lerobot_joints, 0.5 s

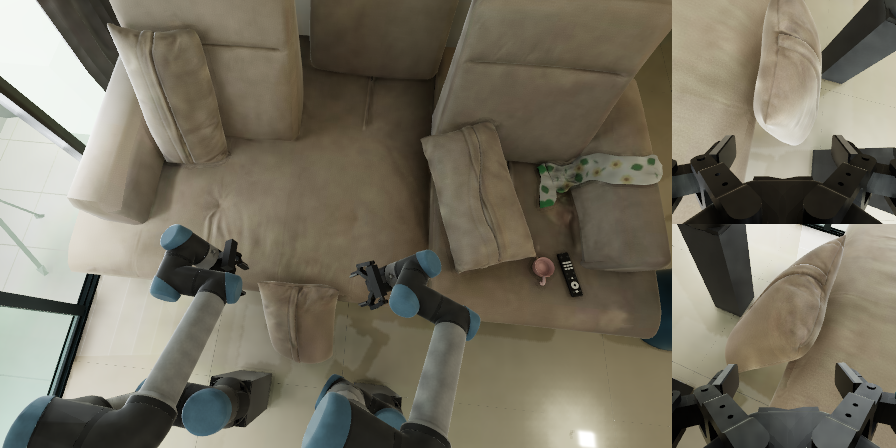R joints -203 -91 123 -92 -60 214, 384 -138 126, -20 63 -75, 92 39 8, 85. L joints -185 -91 124 -111 -121 77, 378 227 130, -21 -50 -84, -94 -12 31, 85. Camera 198 -88 1300, 32 3 -95, 10 -100 0
{"right_j1.pos": -203.2, "right_j2.pos": -90.8, "right_j3.pos": 122.7, "right_j4.pos": -92.2, "right_j5.pos": -60.4, "right_j6.pos": 213.7, "right_grip.pos": 100, "left_j1.pos": -184.5, "left_j2.pos": -90.8, "left_j3.pos": 123.7, "left_j4.pos": -111.3, "left_j5.pos": -121.1, "left_j6.pos": 77.1, "left_grip.pos": 100}

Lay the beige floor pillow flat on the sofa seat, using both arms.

{"right_j1.pos": -202.9, "right_j2.pos": -88.0, "right_j3.pos": 123.0, "right_j4.pos": -92.3, "right_j5.pos": -58.5, "right_j6.pos": 225.9, "right_grip.pos": 100, "left_j1.pos": -184.0, "left_j2.pos": -88.6, "left_j3.pos": 123.5, "left_j4.pos": -111.5, "left_j5.pos": -122.6, "left_j6.pos": 80.6, "left_grip.pos": 100}
